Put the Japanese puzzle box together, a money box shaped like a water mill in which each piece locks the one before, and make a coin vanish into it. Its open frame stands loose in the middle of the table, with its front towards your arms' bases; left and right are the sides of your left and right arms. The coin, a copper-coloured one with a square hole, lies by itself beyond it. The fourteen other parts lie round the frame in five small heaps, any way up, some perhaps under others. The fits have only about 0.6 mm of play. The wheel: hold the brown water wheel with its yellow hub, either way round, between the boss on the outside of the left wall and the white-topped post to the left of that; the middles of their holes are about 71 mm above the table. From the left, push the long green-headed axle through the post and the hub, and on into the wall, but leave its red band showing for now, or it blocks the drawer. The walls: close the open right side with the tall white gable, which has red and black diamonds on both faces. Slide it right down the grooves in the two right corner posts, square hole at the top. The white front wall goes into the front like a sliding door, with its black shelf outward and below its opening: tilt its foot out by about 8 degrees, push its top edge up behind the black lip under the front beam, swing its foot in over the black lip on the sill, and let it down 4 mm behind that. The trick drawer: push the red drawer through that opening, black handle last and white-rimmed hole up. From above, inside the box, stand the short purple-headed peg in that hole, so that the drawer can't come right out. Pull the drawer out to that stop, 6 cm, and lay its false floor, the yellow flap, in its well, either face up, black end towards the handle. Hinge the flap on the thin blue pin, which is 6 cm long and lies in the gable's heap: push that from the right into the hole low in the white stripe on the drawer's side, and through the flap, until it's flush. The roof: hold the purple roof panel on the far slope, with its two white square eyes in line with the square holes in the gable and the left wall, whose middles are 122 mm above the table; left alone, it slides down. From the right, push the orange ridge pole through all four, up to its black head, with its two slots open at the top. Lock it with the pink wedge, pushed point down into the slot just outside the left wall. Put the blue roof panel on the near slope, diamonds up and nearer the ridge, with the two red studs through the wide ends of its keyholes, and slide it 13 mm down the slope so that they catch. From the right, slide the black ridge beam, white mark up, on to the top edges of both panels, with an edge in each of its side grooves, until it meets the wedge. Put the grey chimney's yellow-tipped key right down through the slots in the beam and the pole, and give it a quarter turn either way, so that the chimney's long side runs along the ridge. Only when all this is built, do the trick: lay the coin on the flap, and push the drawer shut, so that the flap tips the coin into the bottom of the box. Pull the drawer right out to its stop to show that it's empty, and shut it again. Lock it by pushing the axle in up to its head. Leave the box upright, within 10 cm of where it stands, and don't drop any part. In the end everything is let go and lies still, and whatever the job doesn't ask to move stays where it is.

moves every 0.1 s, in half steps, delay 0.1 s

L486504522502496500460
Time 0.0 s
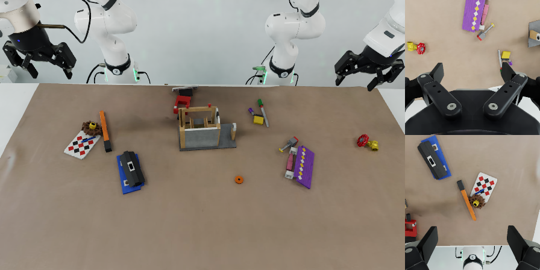C553 R400625389499600508400499500087e400576500 L606628390495599510401494516087e604578500

L471510544506492498460
L457528563508490498460
L447542579508488498460
L447550585508490498474
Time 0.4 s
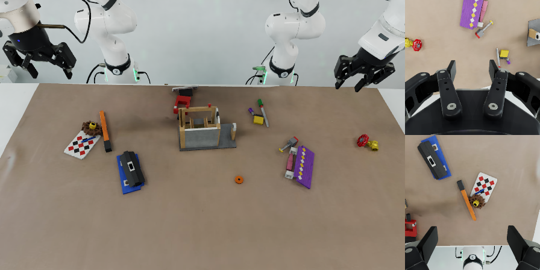C553 R400625389499600508400499500087e400576500 L602631394495599514401494512047e603578502

L453560583504490498481
L457568579502490498495
L459572575502490498500
L459576573502490498500
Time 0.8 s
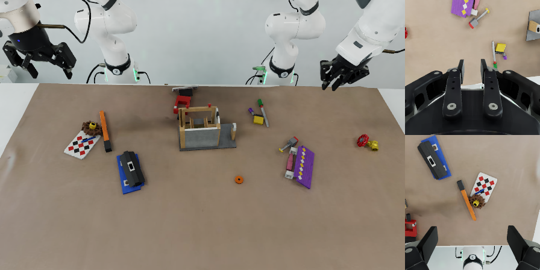C553 R400625389499600508400499500087e400576500 L596640403496598518400495508028e603576509

L457578571502490498500
L457578569500490498500
L457580569500490500500
L459578567500490500500
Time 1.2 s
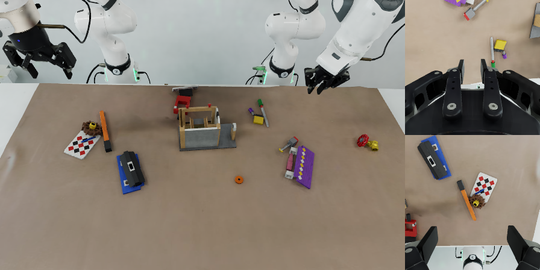C553 R400625389499600508400499500087e400576500 L591652411497598521400496504028e602576515

L459578567500490500500
L461578565500490500500
L459578563500492500500
L461578563500492500500
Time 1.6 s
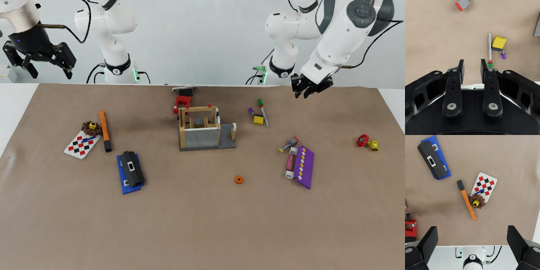C553 R400625389499600508400499500087e400576500 L586665419497597523400497501028e602575519

L461578563500492500500
L461578561500490500500
L461576561500490500500
L461576561500490500500
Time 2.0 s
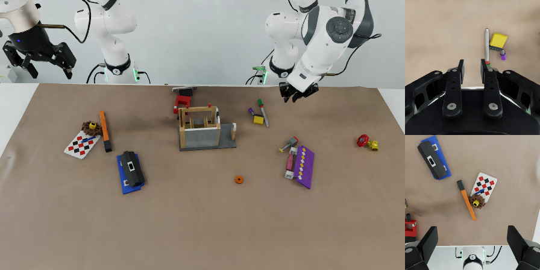C553 R400625389499600508400499500087e400576500 L581678426497597525400498498028e601575521

L461576559500490500500
L461576559500490498500
L463574559500490498500
L461574559502490498500
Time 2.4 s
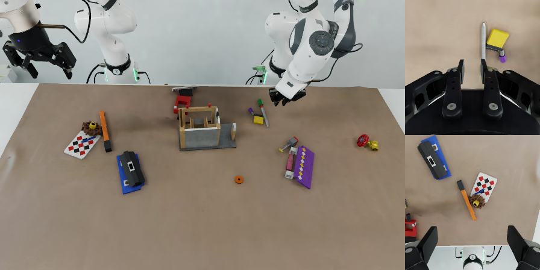C553 R400625389499600508400499500087e400576500 L576690433498596527400499494028e601575521

L463570555502490498500
L471548540500492500500
L476544532500492500500
L478542526500492500500
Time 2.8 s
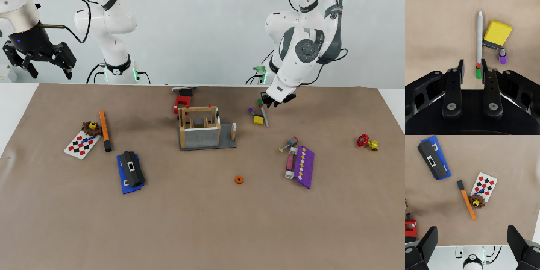C553 R400625389499600508400499500087e400576500 L573699439498596528400500492028e600576521

L478542526502494500500
L480538522
L482534518
L484530514
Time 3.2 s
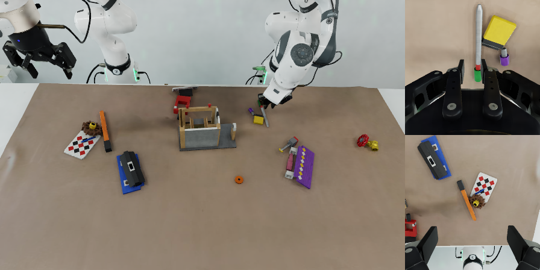C553 R400625389499600508400499500087e400576500 L572704442498596529400501490028e600576521

L484528512
L484526512
L486526512
L486526512
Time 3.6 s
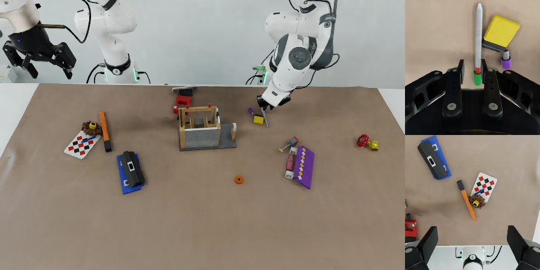C553 R400625389499600508400499500087e400576500 L572707443498596529400501490028e599576519

L486522510
L486516510
L486512508
L486508506
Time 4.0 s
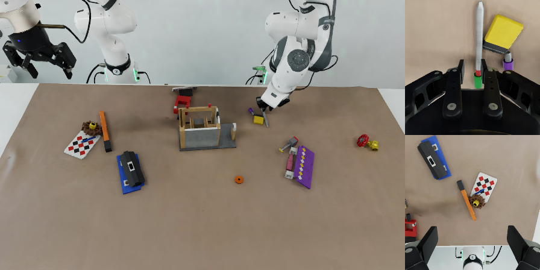C553 R400625389499600508400499500087e400576500 L572709444498596529400501490028e599576518

L486506506
L486506506
L486506506
L488506504
L492504504
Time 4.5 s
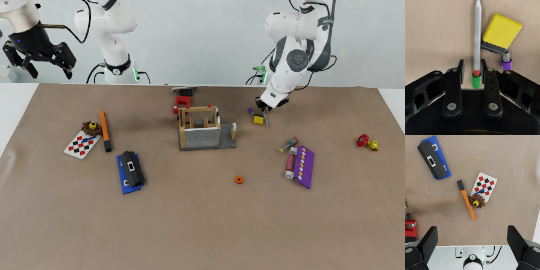C553 R400625389499600508400499500087e400576500 L570709444497596529401500489028e599576518

L496502502
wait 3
L498504498
L496510500498498500500
L496510500
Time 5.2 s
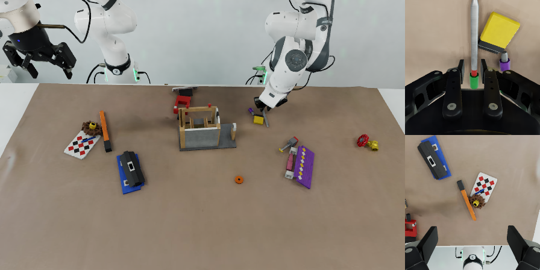C553 R400625389499600508400499500087e400576500 L570710444497596529401500489028e599576518

L496508502
L498504502
hold
hold
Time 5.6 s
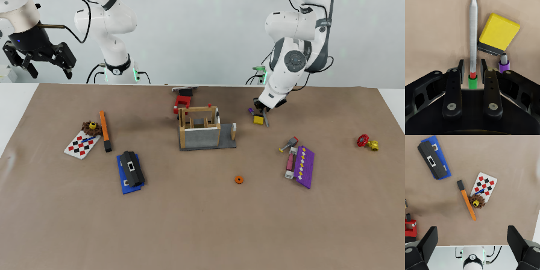C553 R400625389499600508400499500087e400576500 L569711444497596528401500488028e599576517

L500502500
L500504500
L500506502
L500508502
L500508502
L500508502
L500506502
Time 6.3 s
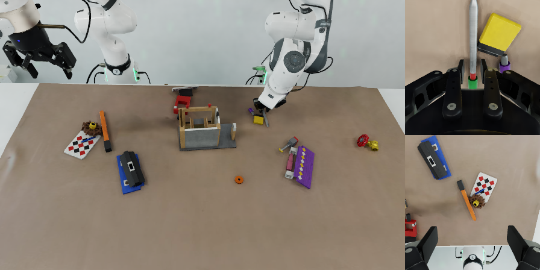C553 R400625389499600508400499500087e400576500 L569712445497596528401500488028e599576517

L498504502
hold
hold
L500500500500500500472
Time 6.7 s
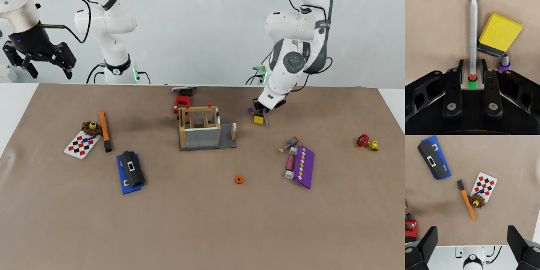C553 R400625389499600508400499500087e400576500 L569713445497596528401500488028e598576517

L500500500500500500472
L500500500500500500473
L500500500500500500489
L500500500500500500491
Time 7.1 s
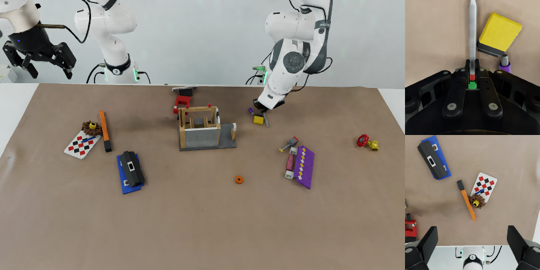C553 R400625389499600508400499500087e400576500 L569713445497596528401500488009e598576517

L500500500500500500491
L500500500500500500491
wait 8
L500488500
L500476500
L502452500
L502430500500498500491
L518424498498482500491
L534428495496468500491
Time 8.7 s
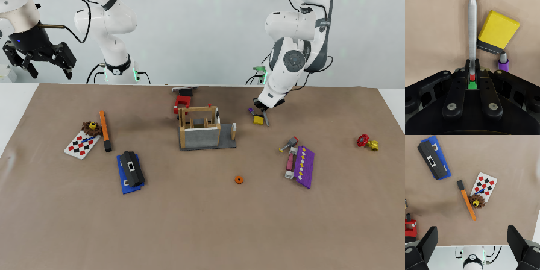C553 R400625389499600508400499500087e400576500 L569709445497596528401501486009e599576519

L556444495494456500491
L570458497494450500491
L578470501496448500491
L580476505496448500491
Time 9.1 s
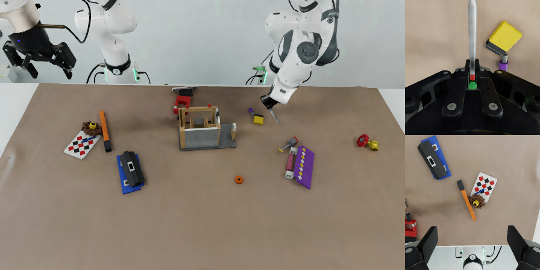C553 R400625389499600508400499500087e400576500 L575703442491597525407501463009e600576525

L580480505496448500491
L578482503496448500491
L578484501496446502491
L578486499496446502491
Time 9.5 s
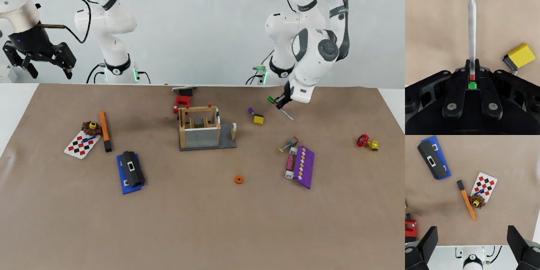C553 R400625389499600508400499500087e400576500 L586703442485597521420501440009e601576529

L576488499496446502491
L574490499498448502491
L570494501498448504491
L566494501500448504491
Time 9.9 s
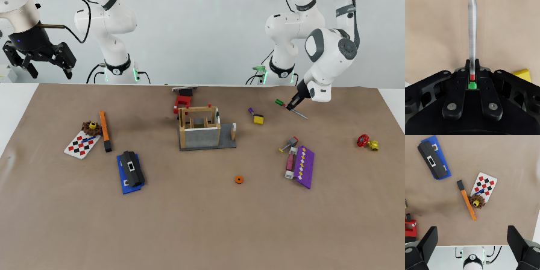C553 R400625389499600508400499500087e400576500 L596703441479596517439501421009e601576530

L548494503498462504491
L538502503498470502491
L530510502498476502491
L526514502500478502491
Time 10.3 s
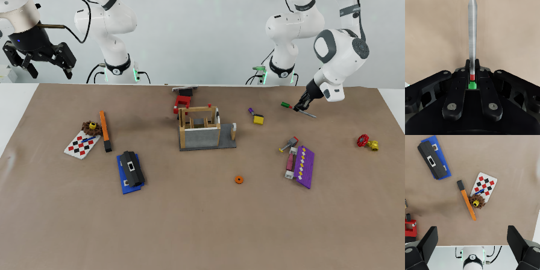C553 R400625389499600508400499500087e400576500 L602705440475596513454500411009e601576530

L522518504500486502491
L516518502500492502491
L512520500
L510520500
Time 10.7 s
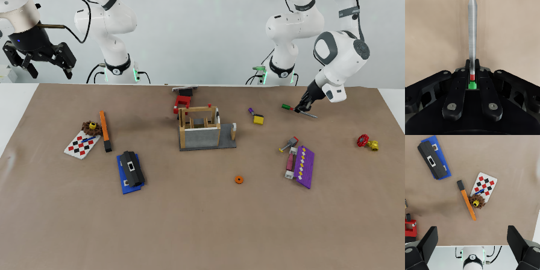C553 R400625389499600508400499500087e400576500 L603707441474596511460500409009e602576529

L510520500
L510518500
L508512500
L508506498
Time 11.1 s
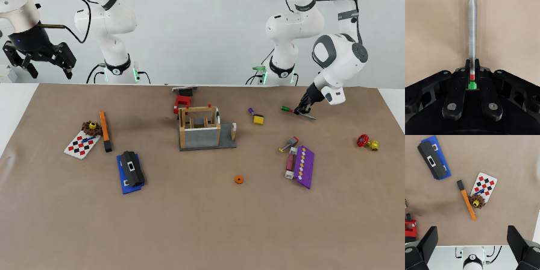C553 R400625389499600508400499500087e400576500 L604710441475596512461501408009e602576527

L508502498
L506498498
L506498498
L506498498
L506498498
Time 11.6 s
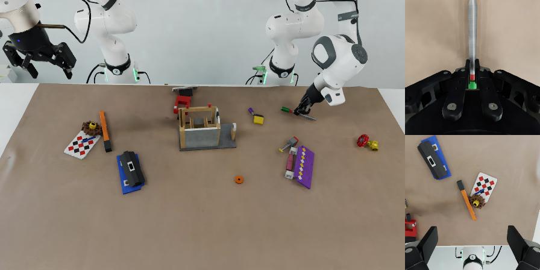C553 R400625389499600508400499500087e400576500 L604711441474596512461501408009e602576526

L506498498
L506498500
L504498500
hold
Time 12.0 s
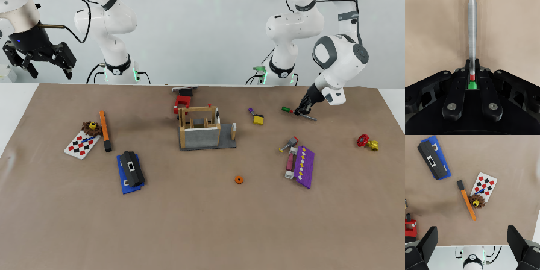C553 R400625389499600508400499500087e400576500 L604711441474596511460500408009e602576526

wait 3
L500504500
L500508500
L500508500
L500508500
L500508500
L500506498
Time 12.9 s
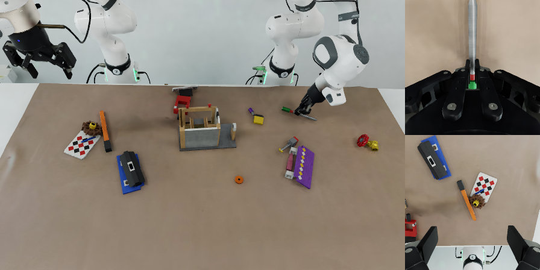C553 R400625389499600508400499500087e400576500 L604711441474596511460500408009e602576526

L500504498
hold
hold
L498502500
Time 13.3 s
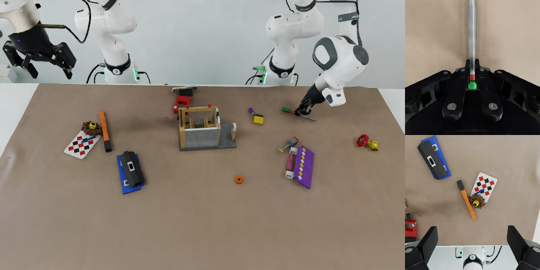C553 R400625389499600508400499500087e400576500 L605712440474596511460500408009e602576525

L498504500
L498508500
L498510502
L498508502
L498506502
L498502502
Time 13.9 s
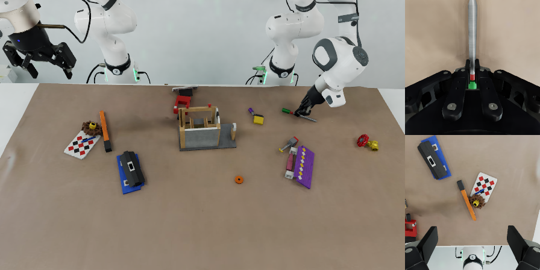C553 R400625389499600508400499500087e400576500 L605713440474596511460500408009e602575524

L498502502
L498502502
L498502502
L498502502
L498502502
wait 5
L500500502
L500500500
L500500500500500500516
L500500500500500500516
L500500500500500500516
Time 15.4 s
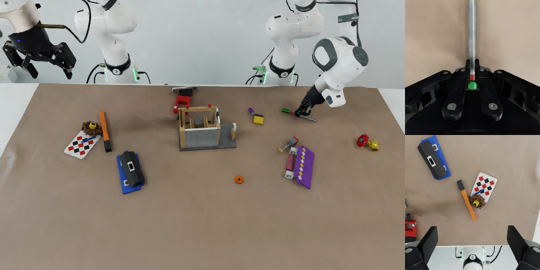C553 R400625389499600508400499500087e400576500 L605713440474596511460500408014e602575524

L500498500500500500507
L500496496
L500494496
L500494496
L500494496
L500494496
L500494496
L500494496
L500496498
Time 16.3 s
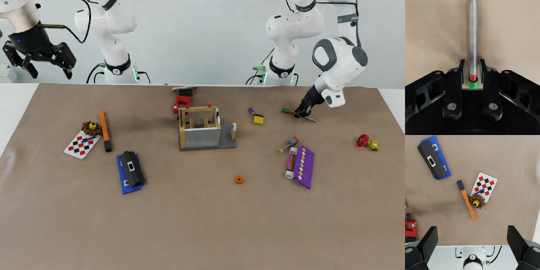C553 R400625389499600508400499500087e400576500 L605713440474596511460500408025e602575524

hold
L506476498
L512456496
L516438496498506498500
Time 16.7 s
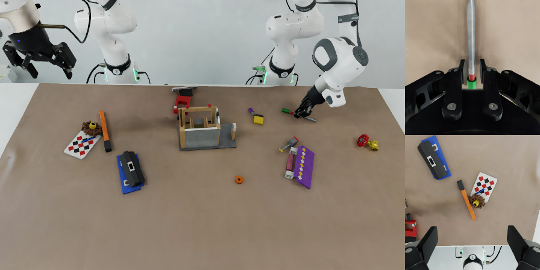C553 R400625389499600508400499500087e400576500 L605712439473596511460500408025e602576525

L520428500494512496500
L522442508490526492500
L518458516486538488500
L514472520484546486500
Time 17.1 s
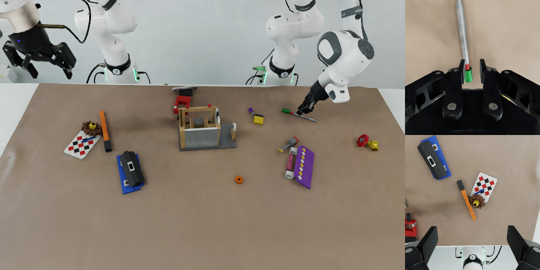C553 R400625389499600508400499500087e400576500 L605703437476596509450496413025e602576530

L506482524484548486500
L498488526484550484510
L496492526484552482510
L498492524484552482510
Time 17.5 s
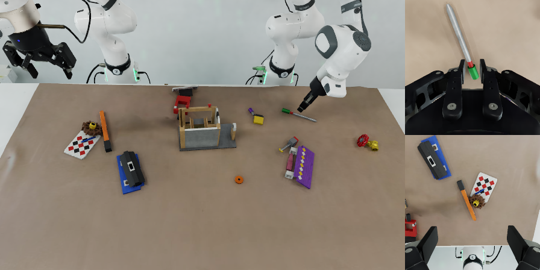C553 R400625389499600508400499500087e400576500 L604700438483598508430493429034e601577536

L498494522484552482500
L500494522484552480500
L500494520484554480500
L500494520486554480500
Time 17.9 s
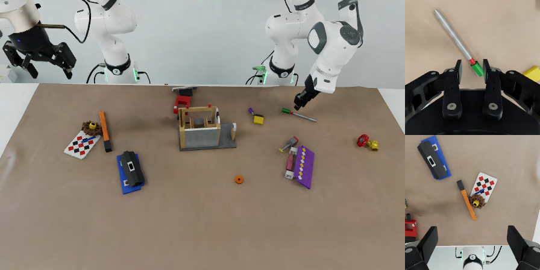C553 R400625389499600508400499500087e400576500 L603699439491599505414495450035e601578541

L500494520486554480500
L500496520488554480500
L500496520488554480500
L500498518490554478500
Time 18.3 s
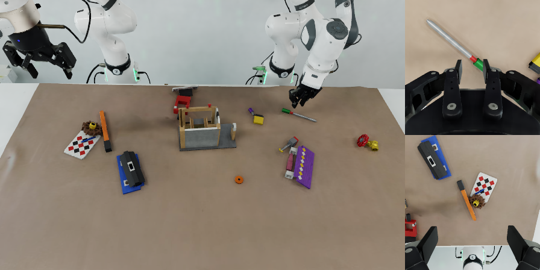C553 R400625389499600508400499500087e400576500 L601698440499600502403500475035e601579545

L500496518490552478500
L500498518490552478500
L500498516492554478500
L500498516492554478500
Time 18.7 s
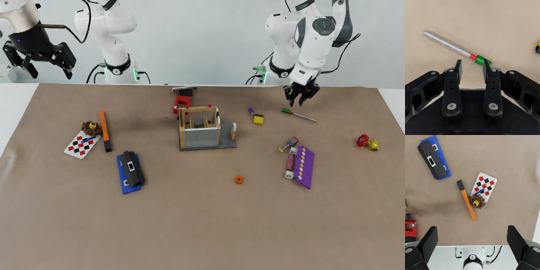C553 R400625389499600508400499500087e400576500 L599698441508600499400508502035e602580549

L500498516494554478500
L504498514494538482500
L508498512494522488500
L512498510494512492500
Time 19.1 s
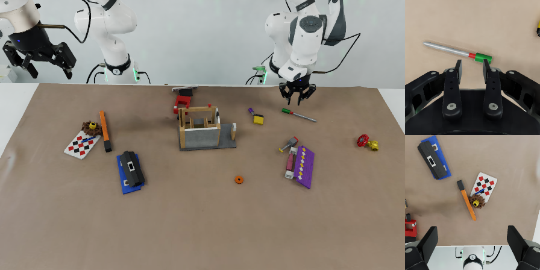C553 R400625389499600508400499500087e400576500 L597698442514599496404515522035e602581551

L514500508494508494500
L514500508494506494500
L514500508494504494500
L510500508496502496500
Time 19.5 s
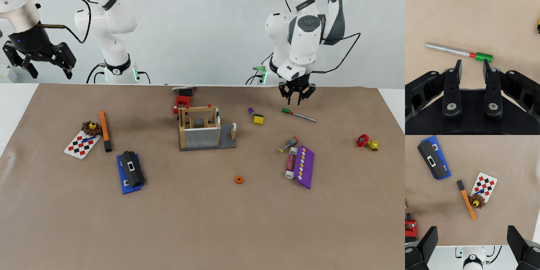C553 R400625389499600508400499500087e400576500 L598698442516599495404517524035e602582553

L508498506
L504498502
hold
hold
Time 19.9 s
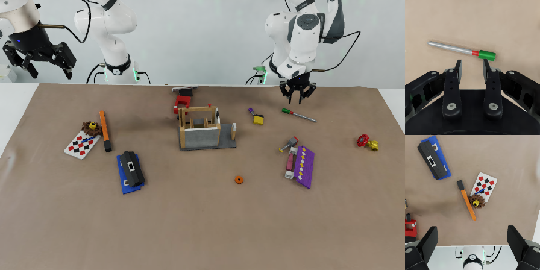C553 R400625389499600508400499500087e400576500 L599697443517598493405518525035e603583555

hold
L494502500502514494500
L490502502502530488500
L486502504504542482500
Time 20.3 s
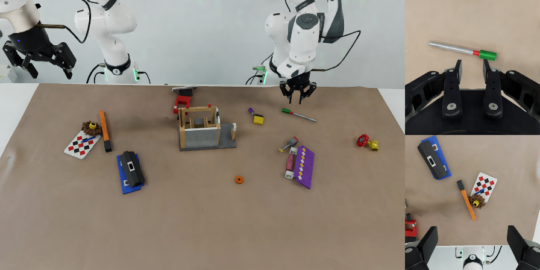C553 R400625389499600508400499500087e400576500 L599697443519598492407521529035e603583555

L484502506506548480500
L484502506506550480500
L486502508508550480500
L486502508510550480500
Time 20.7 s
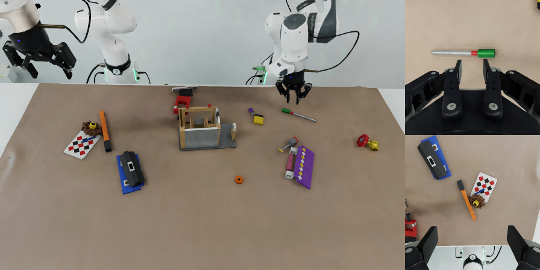C553 R400625389499600508400499500087e400576500 L597698444527596489419529551035e604583556

L486502508510550478500
L488502508512550478500
L488504510514550476500
L488504510516548476500
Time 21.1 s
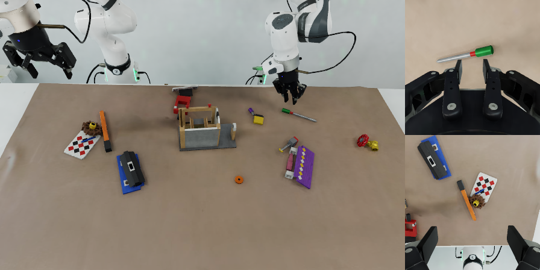C553 R400625389499600508400499500087e400576500 L595698444534593485439534571035e605583556

L488506510516548474500
L488508510518546474500
L486510510520546472500
L486512510522546472500e505482456
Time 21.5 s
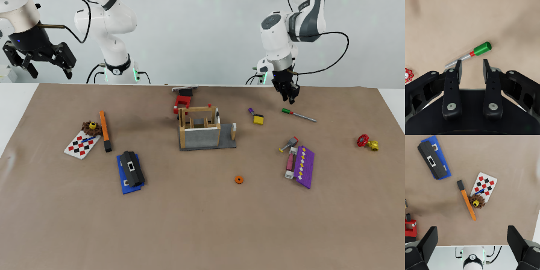C553 R400625389499600508400499500087e400576500 L593698445541589480463537585035e606583555

L484514508524546472500e503478448
L484518508526544472500
L484520508528542472500
L484520506528542470500
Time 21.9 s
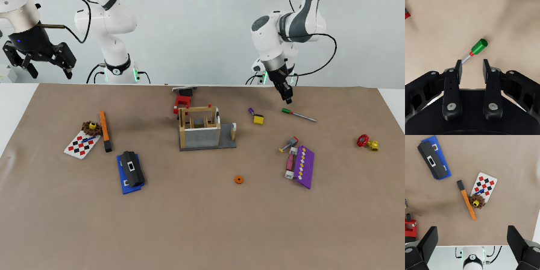C553 R400625389499600508400499500087e400576500 L592699446548584476489533594035e607582553

L482518504528542468500
L480516502530540468500
L480516500530540468500
L478516498532538469500
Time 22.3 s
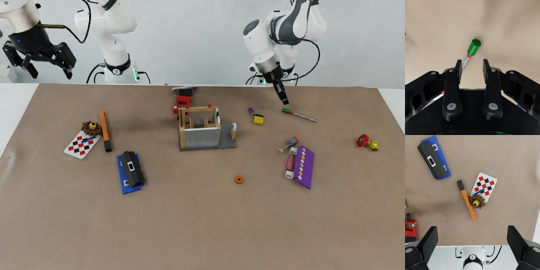C553 R400625389499600508400499500087e400576500 L591701448555579474514522596035e606580549

L478518498533538467500
L484524496533536467500
L488530496532534469500
L494534494526522476500
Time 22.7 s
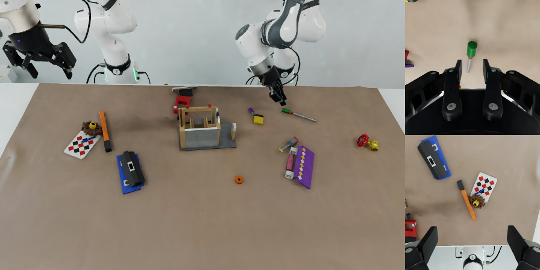C553 R400625389499600508400499500087e400576500 L590703448561574471535507593035e604578543

L500532492518512486500
L502526490514504492500
L502522488510500494500e483490440
L504522484508498498500
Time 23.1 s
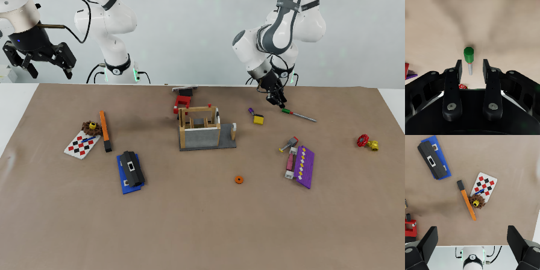C553 R400625389499600508400499500087e400576500 L591706448563572471541501591035e602577538

L506524484508498498500
L504526486506496500500
L500524490506496500500
L498522490506496500500
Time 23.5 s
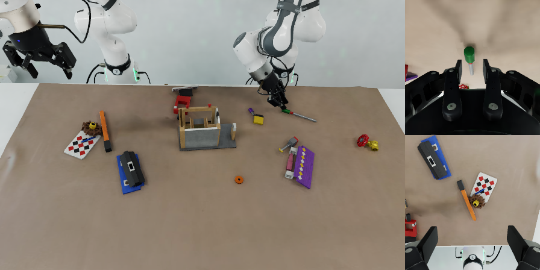C553 R400625389499600508400499500087e400576500 L593707447564571471542499591035e601577535

L498518492506494500500
L498516490504494502500
L496514490504494502500
L496514490504494502500
